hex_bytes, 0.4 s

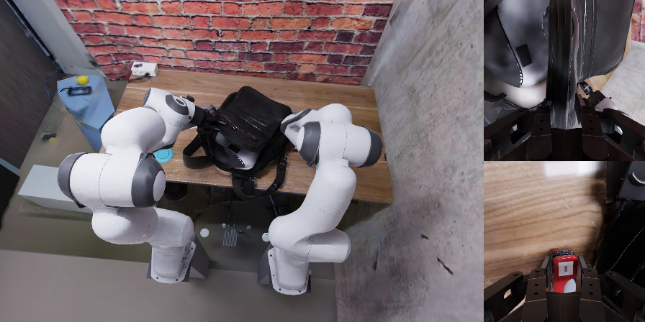R 312 1175 703, -16 96 22, -97 -20 16, 31. L -75 940 671, 73 67 13, 51 -66 55, 25. Camera 1206, 2 88 47, 100 -2 0

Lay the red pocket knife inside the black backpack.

85E7F252C82981C736FFB829A378049DA7E96E7B49
